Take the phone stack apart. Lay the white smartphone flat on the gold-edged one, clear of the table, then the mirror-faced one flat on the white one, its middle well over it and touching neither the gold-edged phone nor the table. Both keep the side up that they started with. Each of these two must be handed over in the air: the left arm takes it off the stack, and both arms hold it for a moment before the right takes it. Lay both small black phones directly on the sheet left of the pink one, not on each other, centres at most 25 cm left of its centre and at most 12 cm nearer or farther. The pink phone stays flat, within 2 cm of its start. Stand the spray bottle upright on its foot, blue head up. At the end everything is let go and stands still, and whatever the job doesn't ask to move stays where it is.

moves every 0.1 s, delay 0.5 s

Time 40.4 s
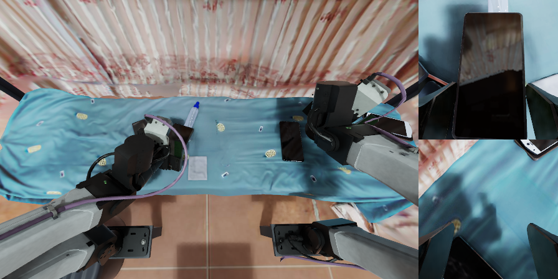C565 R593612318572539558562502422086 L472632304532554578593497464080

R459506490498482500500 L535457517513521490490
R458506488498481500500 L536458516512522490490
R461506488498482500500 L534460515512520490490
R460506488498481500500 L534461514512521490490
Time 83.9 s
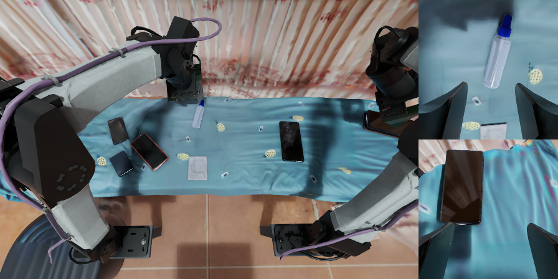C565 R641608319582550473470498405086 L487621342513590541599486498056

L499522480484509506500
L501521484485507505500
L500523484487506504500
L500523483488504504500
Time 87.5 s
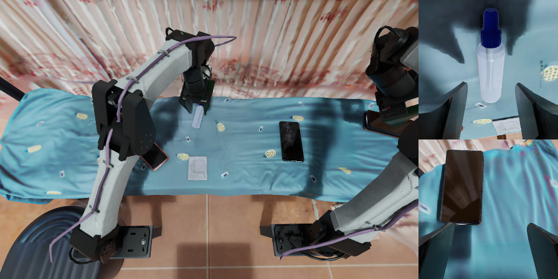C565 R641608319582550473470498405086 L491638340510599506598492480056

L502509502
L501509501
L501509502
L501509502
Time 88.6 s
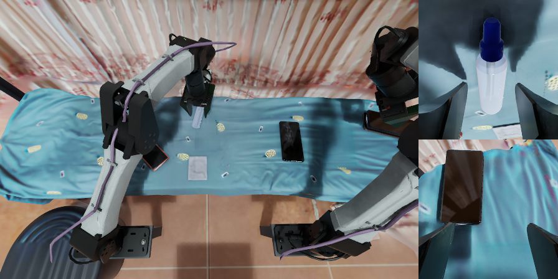C565 R641608319582550473470498405086 L492642340509600504598492479056

hold
hold
L500499500499499500460
L499499500499499500460
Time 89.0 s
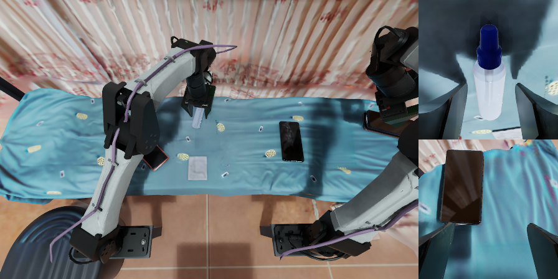C565 R641608319582550473470498405086 L492644340509600504598492479056

L499499500499499500470
L499497500500500500483
L499497500500500500483
L499497500500500500483
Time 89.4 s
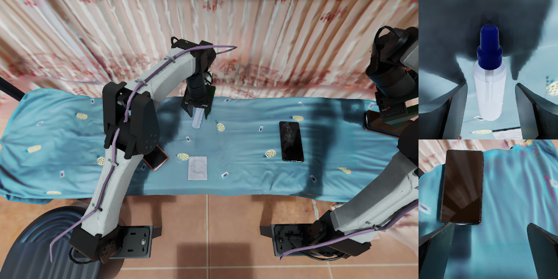C565 R641608319582550473470498405086 L492644340509600504598492479048

L499490500501500499490
L499484500502500499490
L500468500505500497490
L500452500508500496490
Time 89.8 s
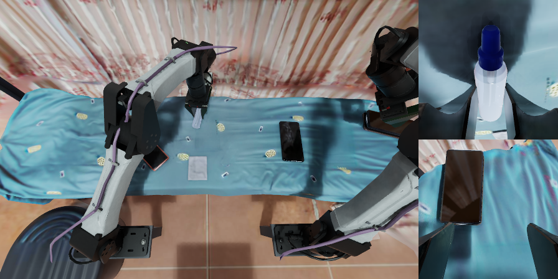C565 R641608319582550473470498405086 L492645340509600504598492479028

L505446501513499495490
L509443503517499494490
L516451506523498493490
L522461511529498492490
L525468515533497492490
L526468522536496490490
L527464529539495489490
L527460531540495488490
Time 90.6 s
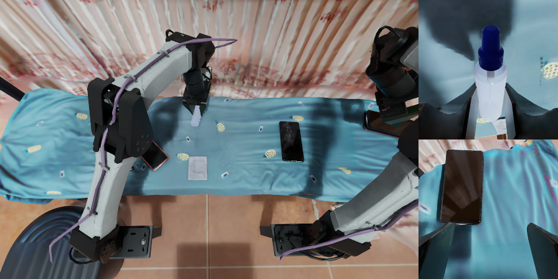C565 R641608319582550473470498405086 L492635338511599510597491479028

L527458531541494487490
L528457530541494487490
L528456529541494486490
L528455530542494486490
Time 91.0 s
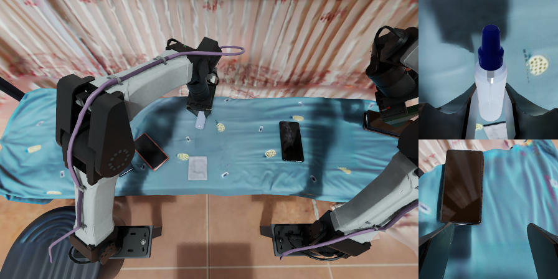C565 R641608319582550473470498405086 L497634335513596526597493477028

L527454529542494485490
L526451528543494485490
L525448528543495484490
L525445527544495484490
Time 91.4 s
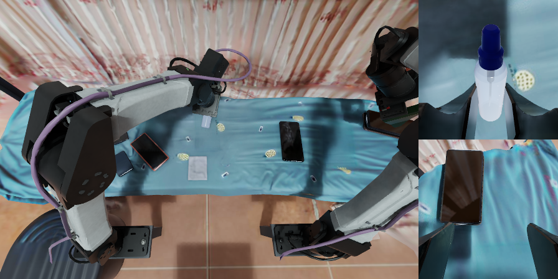C565 R641608319582550473470498405086 L502634337516585551597496476028

L524448524543495484490
L523450521542495485490
L522455520541495485490
L518462516539495486490
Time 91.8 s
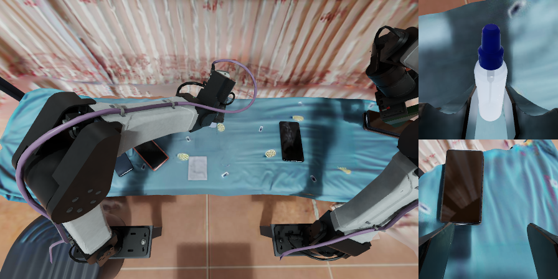C565 R641608319582550473470498405086 L509635341520565574597498476028

L515465513538495487490
L513462510539495486490
L509466508533495487490
L505472505527496489490
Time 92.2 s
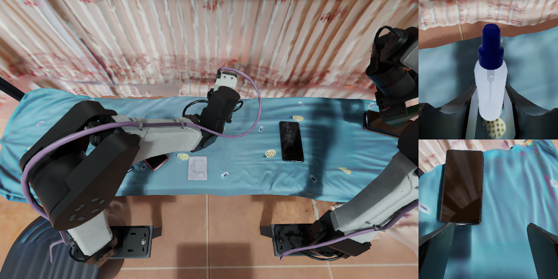C565 R641608319582550473470498405086 L516630344524540588597498475028

L502476503520496491490
L500479503515497493490
L499483501510497494490
L498486500507498495490
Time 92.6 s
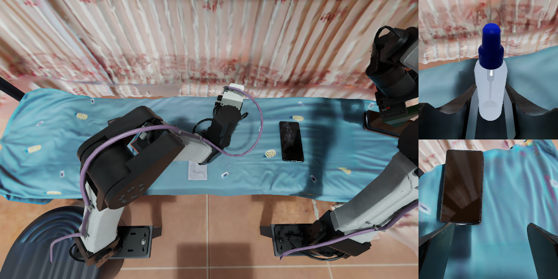C565 R641608319582550473470498405086 L523631348525511596597501475028

L498490500506498496490
L498493500505498497490
L499495499504498497490
L498498499503498498490
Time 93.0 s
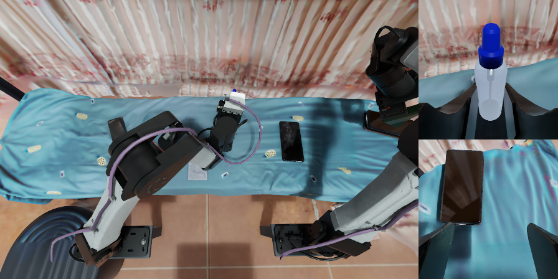C565 R641608319582550473470498405086 L523631349524499597597501476028

L498498499503498498490
L498498498502498498490
L497498498
L497498497
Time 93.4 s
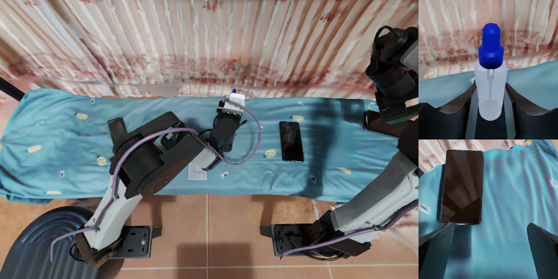C565 R641608319582550473470498405086 L524631350523497597597501477028

L497498497
L497498497
L497498498
L498498498
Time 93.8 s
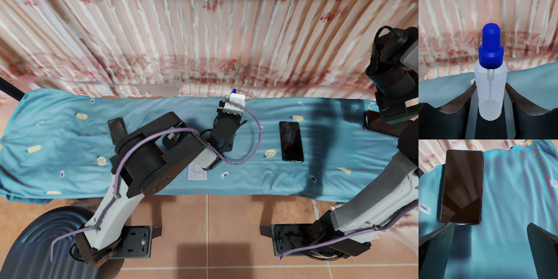C565 R641608319582550473470498405086 L524631350523496597597501477028

L498498498
L498499498
L499498499
L499498499
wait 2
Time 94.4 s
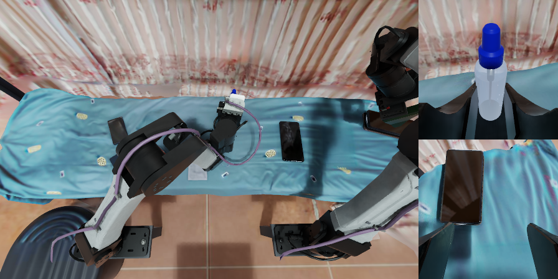C565 R641609319582550473470498405086 L524631350522496598598500478028

hold
hold
L500500500
L500502500
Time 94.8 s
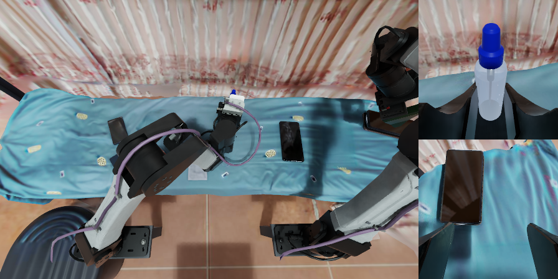C565 R641609319582550473470498405086 L523631349521495598598500479028

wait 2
L500502500500501501538
L500501500500501501538
L500501500500501501529
hold
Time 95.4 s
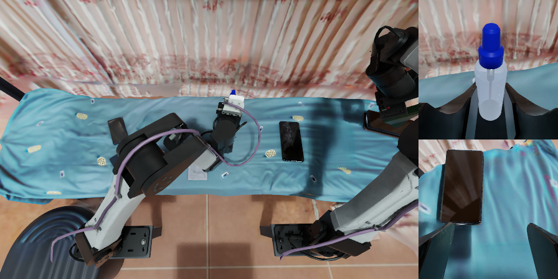C565 R641609319582550473470498405086 L523631349521495598598499479028

hold
hold
hold
L499497495
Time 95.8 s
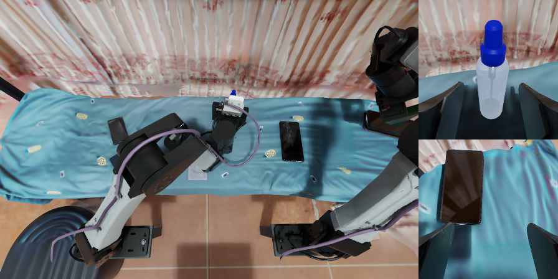C565 R641609319582550473470498405086 L523632349521495598598500479065

L498494489
L496484479
L497468471502500498500
L498444471504500495500
L499422478506498492500
L497417486506497492500
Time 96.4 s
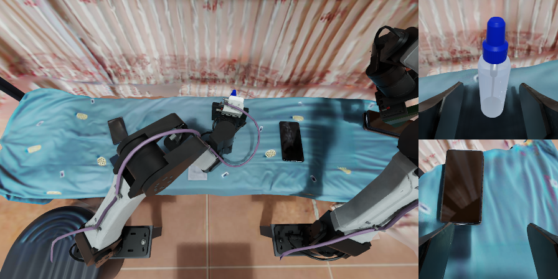C565 R641609319582550473470498405086 L522633348521496598598501479065

L495427489503496495500
L494456492500497499500
L495479495498497502500
L495494497498498503500
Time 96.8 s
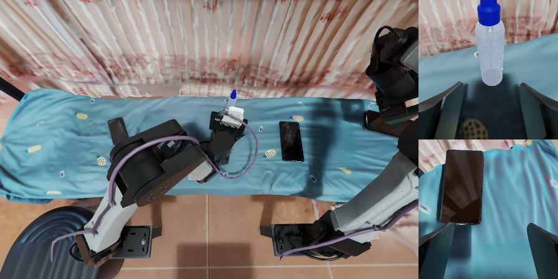C565 R641609319582550473470498405086 L521632339525500597597505475065

L495496498498498503500
L496493498
L497491498
L498489499
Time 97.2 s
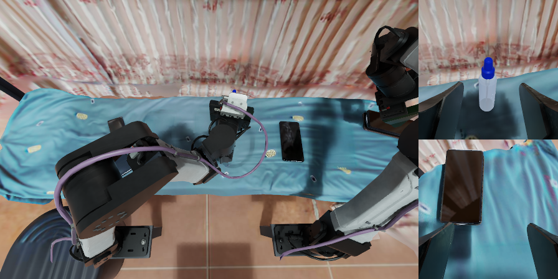C565 R641609319582550473470498405086 L521611336523492597597498476065

L499488499
L499492499
L500496500
hold
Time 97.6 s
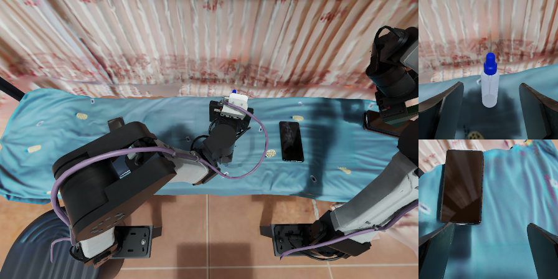C565 R641609319582550473470498405086 L521613335523495597597501477065

hold
hold
hold
hold
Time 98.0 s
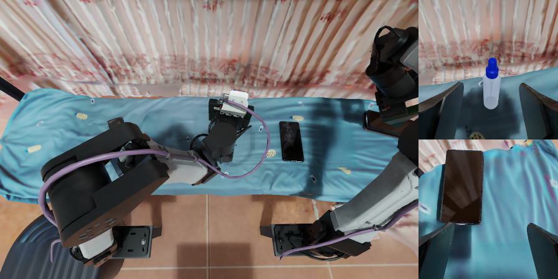C565 R641609319582550473470498405086 L520610335522494597598500478065

hold
hold
hold
hold
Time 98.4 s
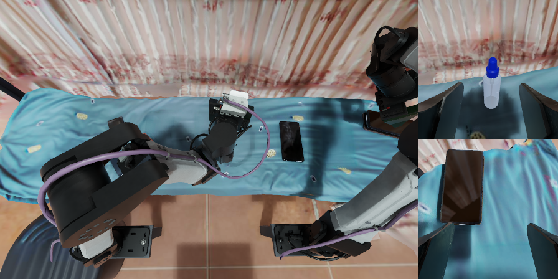C565 R641609319582550473470498405086 L520610335522495597598501478065

hold
hold
hold
hold
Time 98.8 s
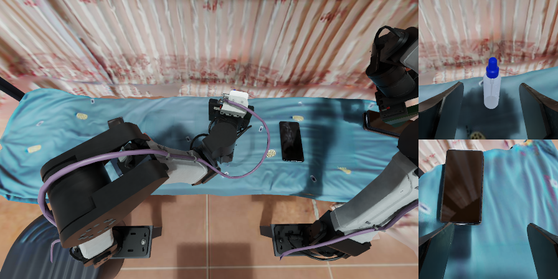C565 R641609319582550473470498405086 L520610335522495597598501478065

hold
hold
hold
hold
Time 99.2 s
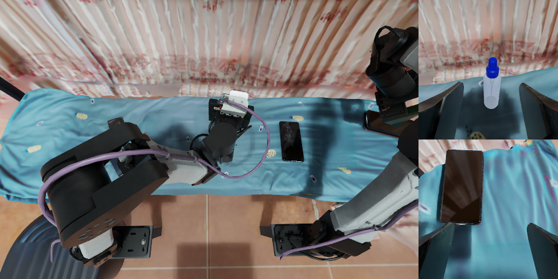C565 R641609319582550473470498405086 L520610335522495597598501478065

done
